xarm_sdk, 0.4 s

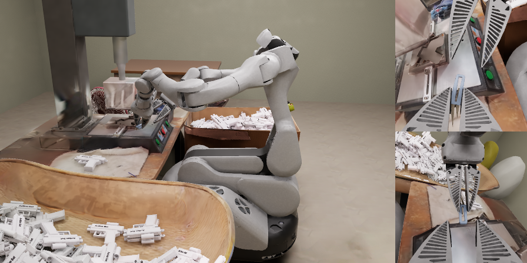R 557 -99 173, 54 68 -50, 81 -27 51, 52. L 595 -30 155, 28 -56 -78, -90 12 -41, 21. Camera 68 1716 777, 13 -93 -34, -99 -14 0
right.set_servo_cartesian([557.3, -98.6, 173.2, 134.0, -44.4, 107.7])
right.set_gripper_position(370)
left.set_servo_cartesian([595.0, -30.0, 155.4, -152.4, -28.0, -111.2])
left.set_gripper_position(147)

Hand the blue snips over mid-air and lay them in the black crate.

right.set_servo_cartesian([558.9, -95.5, 169.3, 134.2, -44.3, 107.5])
right.set_gripper_position(362)
left.set_servo_cartesian([594.0, -29.8, 154.1, -152.6, -27.9, -111.2])
left.set_gripper_position(33)
